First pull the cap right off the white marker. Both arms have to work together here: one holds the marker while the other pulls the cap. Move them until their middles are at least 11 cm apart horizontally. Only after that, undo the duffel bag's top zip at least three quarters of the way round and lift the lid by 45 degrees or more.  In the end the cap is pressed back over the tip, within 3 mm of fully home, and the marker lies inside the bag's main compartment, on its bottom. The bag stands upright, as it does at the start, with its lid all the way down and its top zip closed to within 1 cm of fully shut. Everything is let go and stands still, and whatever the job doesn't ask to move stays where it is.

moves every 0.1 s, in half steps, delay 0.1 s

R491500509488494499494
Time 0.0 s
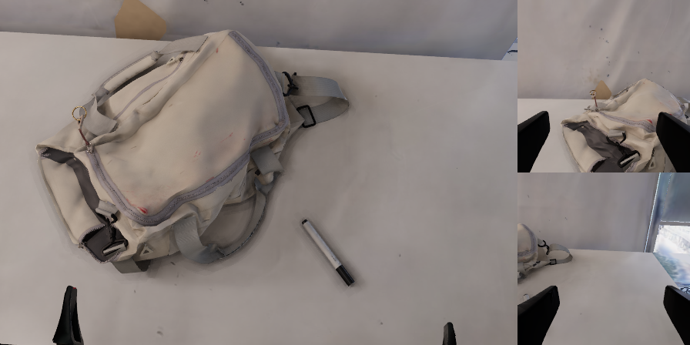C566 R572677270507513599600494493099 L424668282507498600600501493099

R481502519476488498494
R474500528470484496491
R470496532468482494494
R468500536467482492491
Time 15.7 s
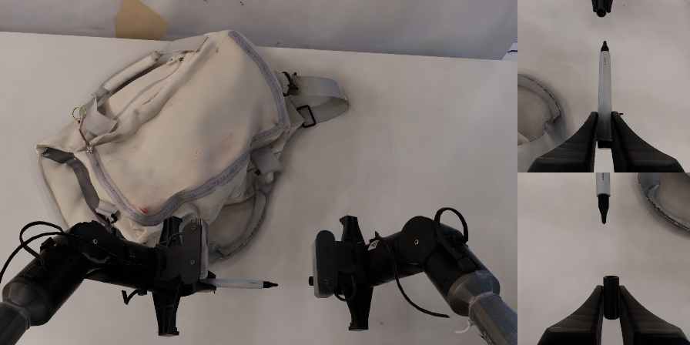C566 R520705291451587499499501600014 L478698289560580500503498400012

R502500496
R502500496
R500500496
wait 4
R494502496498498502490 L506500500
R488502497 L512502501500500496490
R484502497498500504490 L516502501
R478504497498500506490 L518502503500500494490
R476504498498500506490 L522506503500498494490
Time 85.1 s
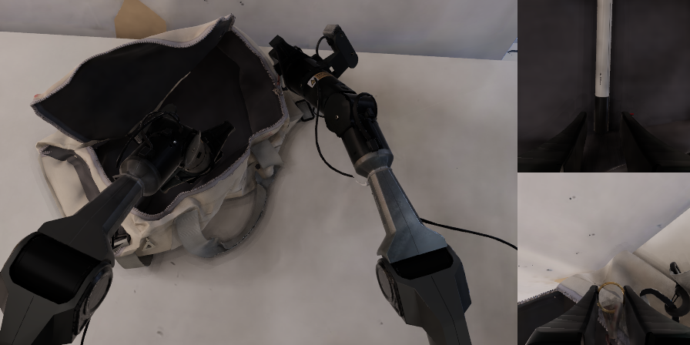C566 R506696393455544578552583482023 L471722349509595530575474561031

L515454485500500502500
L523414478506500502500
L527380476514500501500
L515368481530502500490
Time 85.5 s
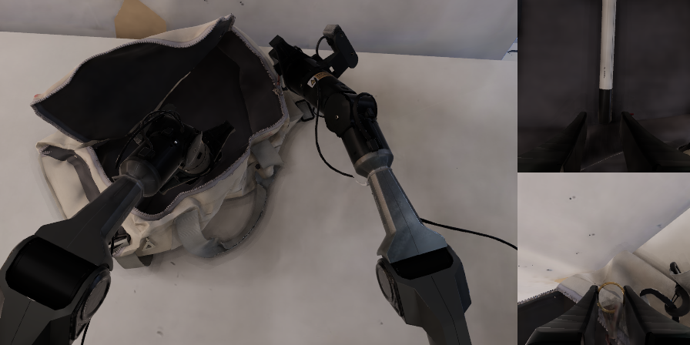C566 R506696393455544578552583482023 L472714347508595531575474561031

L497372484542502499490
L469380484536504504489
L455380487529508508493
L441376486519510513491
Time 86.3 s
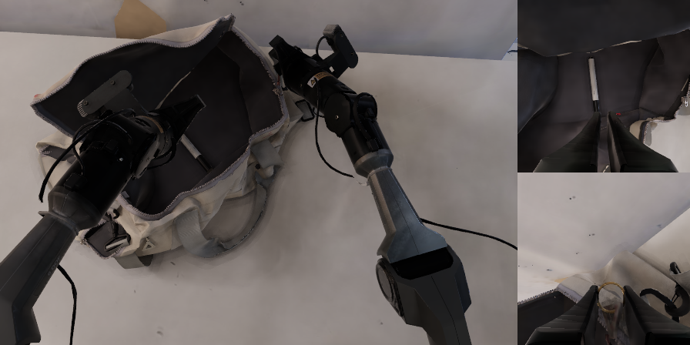C566 R506696393455544578552583482023 L457675343502584554583468546005

L413388492511512515495
L416416501511512511500
L422438509511512509500
L433452514510510505500
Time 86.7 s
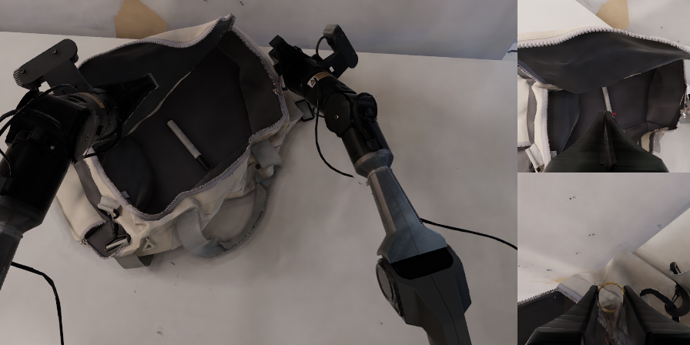C566 R506696393455544578552583482023 L443661344498581559587472540000

L437460524510508503500
L436460532512506503500
L448466533512506503500
L455486549506502502500
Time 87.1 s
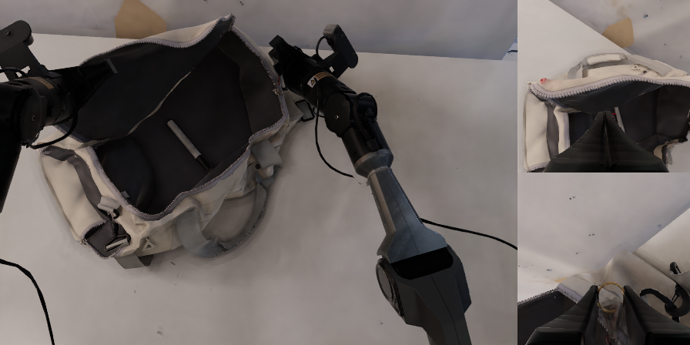C566 R506696393455544578552583482023 L429655348497578563589473536000

L462504563500496498500
L466512564496494498500
L481538551490496497500
L497558540486500497500
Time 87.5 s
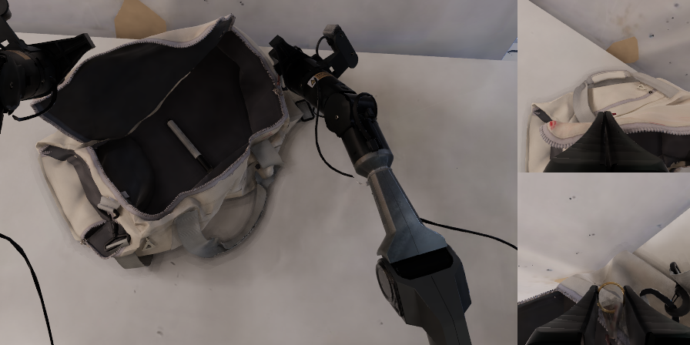C566 R506696393455544578552583482023 L423657358495578563588474539000

L506566536486502497500
L527554508488504497500
L545536483490506495500
L561516458494510494500
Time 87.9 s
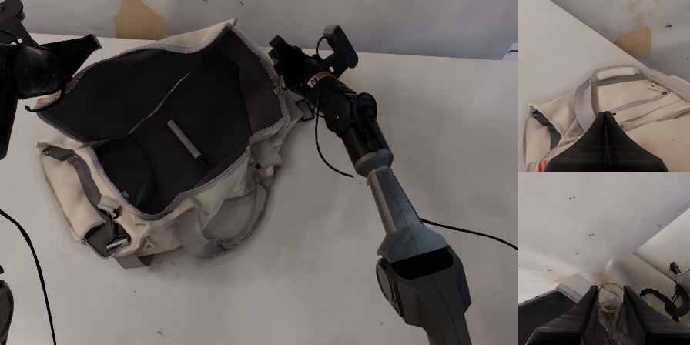C566 R506696393455544578552583482023 L423667362495582557588477541000

L573496443498516494500
L569482443502516494500
L569482443504520494500
L569490443504522496500
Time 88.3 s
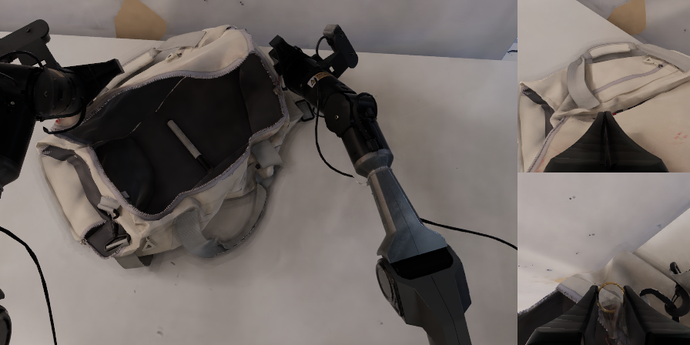C566 R506696393455544578552583482023 L433669352501584553591477535000

L567494448504524496500
L550492465504518496500
L542494471504516498500
L536496474504514498500
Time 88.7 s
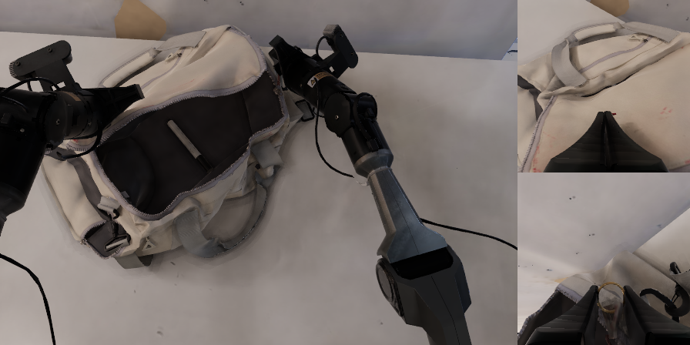C566 R506696393455544578552583482023 L439670346506585553593476527000

L536498474504514498500
L535496478504512496500
L531494480504512496500
L529494484504510498500
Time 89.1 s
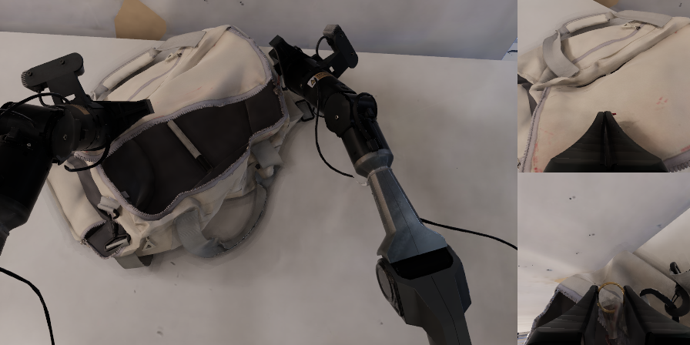C566 R506696393455544578552583482023 L443672342510584553595476521000

L527494484504510498500
L527494484504508498500
L525492484504508498500
L521492489504508496500
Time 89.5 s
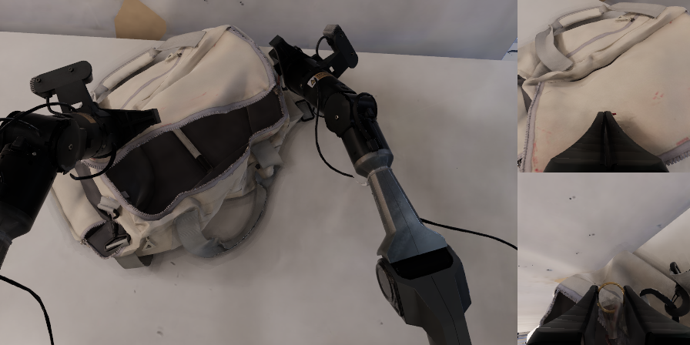C566 R506696393455544578552583482023 L446673340511584552595476518000

L518490493504506496500
L514488495504504498500
L512488495
L512488495
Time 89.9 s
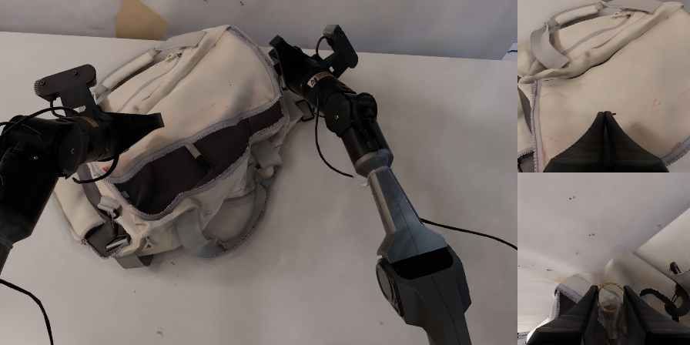C566 R506696393455544578552583482023 L447673339513584552596476516000

L510488495
L510488497
L510486497
L510488497
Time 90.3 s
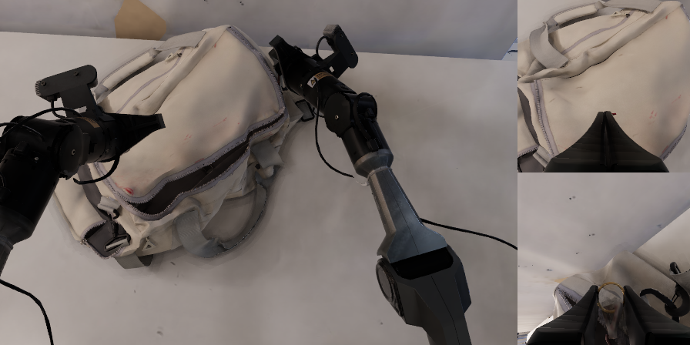C566 R506696393455544578552583482023 L447673339513584552596476516000

L510488497
L510488497
L510488497
L510488497
L508488497
L506492498
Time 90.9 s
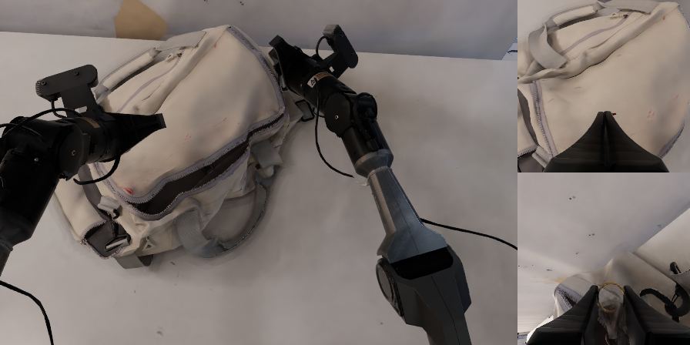C566 R506696393455544578552583482023 L448672339513584553596475515000

L502496500
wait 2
L515518517496508498500
L530538534492516499500
L541556547488524499500
